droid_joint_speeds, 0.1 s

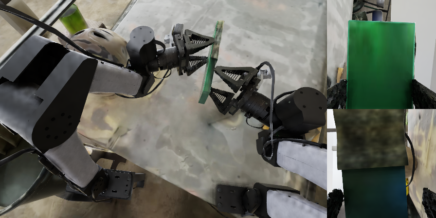R joints -1 80 13 67 -59 93, 289 -89 173, 54 84 -2, -5 1 -100, 94. L joints -22 111 50 61 51 -90, 382 -67 182, 29 -96 0, 1 1 100, 74. Camera 53 0 552, 36 9 -93, 11 -99 -6

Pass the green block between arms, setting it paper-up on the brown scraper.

[0.07, 0.09, 0.04, 0.04, 0.06, 0.00, 0.00, 0.00, 0.00, 0.00, 0.00, 0.00, 0.00, 0.65]
